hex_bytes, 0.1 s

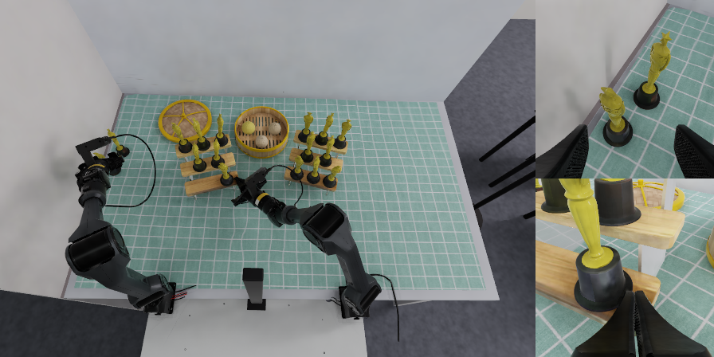R -90 953 479, -64 29 71, 75 1 66, 0. L -540 861 504, -37 61 70, 88 0 47, 64. Camera 1022, 2 89 46, 100 -2 0

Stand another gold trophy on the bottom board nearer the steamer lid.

8008057FE800800800FFF80C7DE80F80E8097F75A3
